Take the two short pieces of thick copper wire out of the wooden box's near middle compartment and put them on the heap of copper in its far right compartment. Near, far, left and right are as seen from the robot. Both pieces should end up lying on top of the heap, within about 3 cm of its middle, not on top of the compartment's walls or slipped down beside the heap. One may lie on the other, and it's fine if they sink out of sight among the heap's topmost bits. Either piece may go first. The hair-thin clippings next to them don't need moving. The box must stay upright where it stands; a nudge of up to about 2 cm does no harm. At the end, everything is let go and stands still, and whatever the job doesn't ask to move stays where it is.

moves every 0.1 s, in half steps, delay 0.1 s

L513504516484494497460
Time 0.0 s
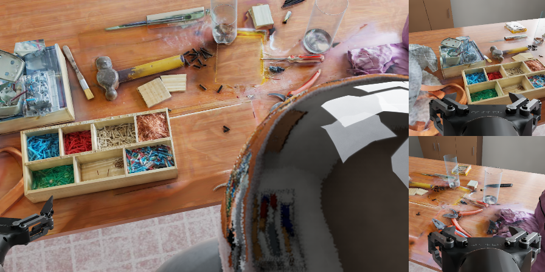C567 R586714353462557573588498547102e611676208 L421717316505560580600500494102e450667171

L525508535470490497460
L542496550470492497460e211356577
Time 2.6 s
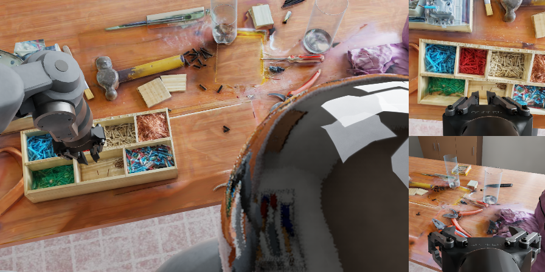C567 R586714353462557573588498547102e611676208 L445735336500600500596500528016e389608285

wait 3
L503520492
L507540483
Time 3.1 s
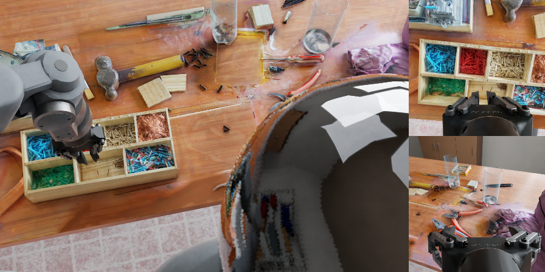C567 R586714353462557573588498547102e611676208 L445736336500600501596500528016e389608285

L507546483
L506540491
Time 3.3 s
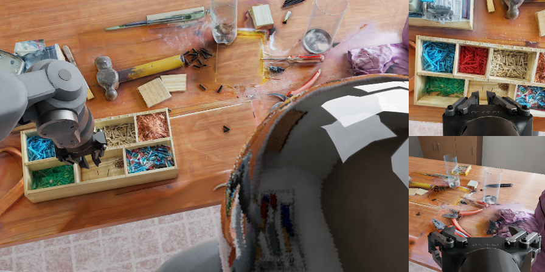C567 R586714353462557573588498547102e611676208 L445739335500600501596500529016e389610286

L502532498e497534506
L498526500e494534499
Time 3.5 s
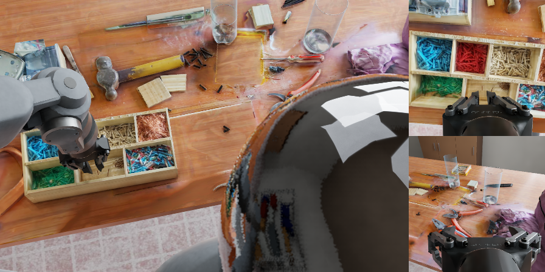C567 R586714353462557573588498547102e611676208 L446744334500600501596500528016e389613288

L500518500
L502514502
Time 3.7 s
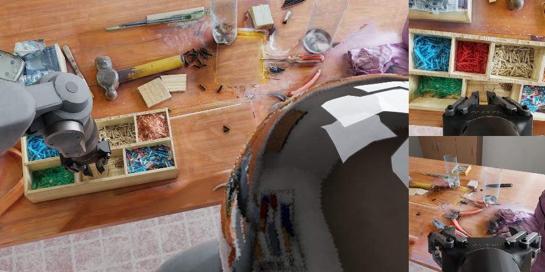C567 R586714353462557573588498547102e611676208 L446746333500600500596500528016e389616288

L502512502
L502510502e498518500
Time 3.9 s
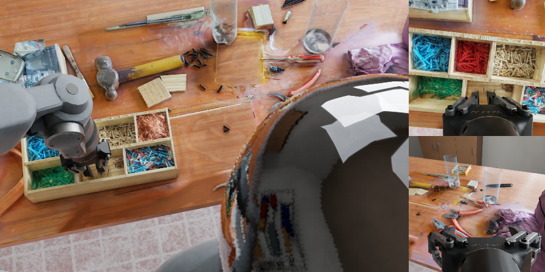C567 R586714353462557573588498547102e611676208 L446747333500600500596500529016e389617288

L502510502500500500492e496520497
L500510498498500500493
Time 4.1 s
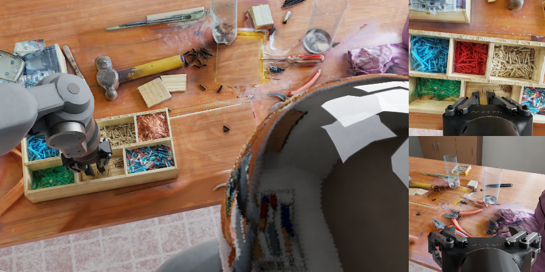C567 R586714353462557573588498547102e611676208 L446747334500600501596500528013e389618288

L498508498498500500489
L494508497500500502494e497514495
